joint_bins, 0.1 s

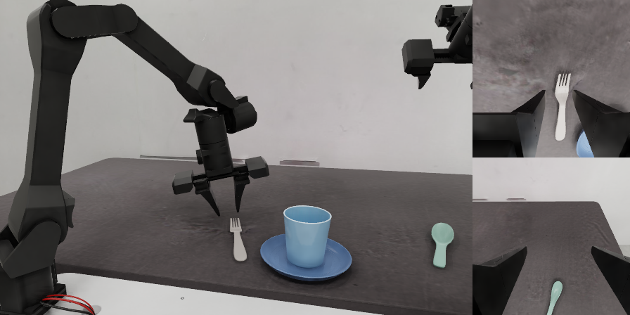R joints -1 71 79 -46 0 0, 358 -310 295, 78 0 -63, 0 -100 0, 86. L joints -35 101 69 -47 5 -51, 280 94 46, 9 -17 -98, 27 -95 19, 35. Camera -333 -52 289, 96 20 -21, 20 -98 0

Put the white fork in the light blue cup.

128 128 128 128 128 128 255 126 136 140 114 124 118 124
